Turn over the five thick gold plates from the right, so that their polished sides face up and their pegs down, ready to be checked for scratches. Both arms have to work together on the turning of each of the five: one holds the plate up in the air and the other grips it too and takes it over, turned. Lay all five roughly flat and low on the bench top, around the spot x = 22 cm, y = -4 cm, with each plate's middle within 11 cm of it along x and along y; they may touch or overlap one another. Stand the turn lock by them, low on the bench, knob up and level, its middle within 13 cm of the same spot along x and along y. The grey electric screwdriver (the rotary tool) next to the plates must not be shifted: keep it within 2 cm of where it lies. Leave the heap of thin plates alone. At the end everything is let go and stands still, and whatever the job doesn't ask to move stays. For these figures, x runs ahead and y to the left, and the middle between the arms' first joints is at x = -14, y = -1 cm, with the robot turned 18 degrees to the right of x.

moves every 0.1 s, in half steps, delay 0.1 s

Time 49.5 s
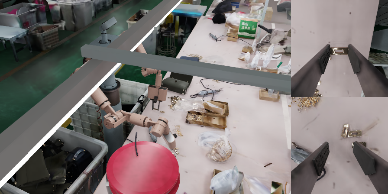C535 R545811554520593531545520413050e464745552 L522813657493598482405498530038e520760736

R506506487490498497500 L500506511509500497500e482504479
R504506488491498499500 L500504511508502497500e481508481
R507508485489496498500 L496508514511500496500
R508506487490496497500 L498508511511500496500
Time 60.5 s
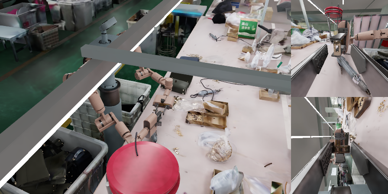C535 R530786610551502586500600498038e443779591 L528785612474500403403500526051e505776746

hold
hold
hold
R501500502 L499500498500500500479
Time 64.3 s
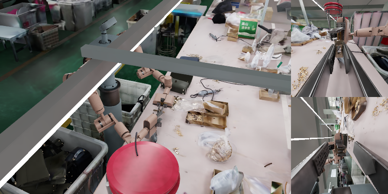C535 R531786606553507584496600495050e442780589 L527788617475506404403499525017e510776755

R512514479485512512500 L492516526519502493500e543478548
R512514479484512514500 L490516527520502491500
R512512481484512514500 L492514526520500491500
R512512481483512512500 L492514526519502489500
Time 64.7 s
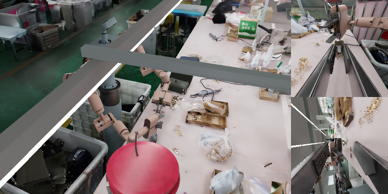C535 R533790601559521578485598485050e441781590 L525792622475522406403498525017e518772764

R512514481483512512500e489506500 L492516526520502491500
R512514481484514514500e489506498 L492514526520502491500e501500510
R510514480484512514500 L494514525518502491500e487512500
R510514480483512512500 L493512522518502491500
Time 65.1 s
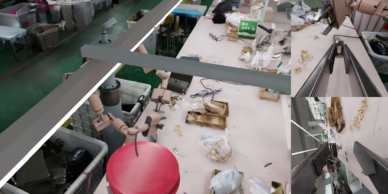C535 R536792597563535569474594477050e440781591 L524794627475536410403499526017e523768769

R512512479483512512500 L489512523519502493500
R512512481484512514500 L490512525519502493500e493506492
R514512480484512514500 L494512524519500493500e485514486
R513512478484512514500 L493510522519500493500
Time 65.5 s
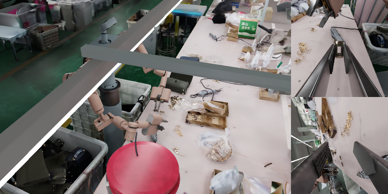C535 R538797592564552557460586468050e440781591 L522798633477551417404500527017e522769768

R512510479483512512500e503498490 L491512522519502493500
R512512479483512512500e502498489 L490514525521502493500e493504481
R512512481484512514500 L492510524519502493500e487510475
R512512479484512514500 L491510522517502494500
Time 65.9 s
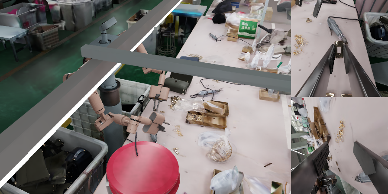C535 R541799588563564544447577463050e442780591 L520801638479564426404500528017e522769765

R513510478483512512500 L491512522519500493500
R514510480483512512500 L491512522521500493500
R512510481484512514500e515490488 L491510522519502493500e487506464
R512510479484512514500e515488484 L492510524519502493500e478512461
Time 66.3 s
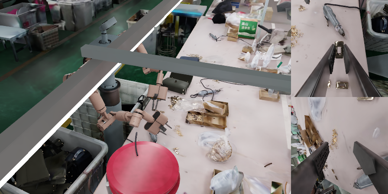C535 R543802584559574531437567460050e444778591 L518804643481573435404499527017e523768761

R512510479481510513500 L488510521520500495500
R512510479483512512500 L490510520520502495500
R513510478484512514500 L491510522519502493500
R514510480484512514500 L492510524519502493500e478508461
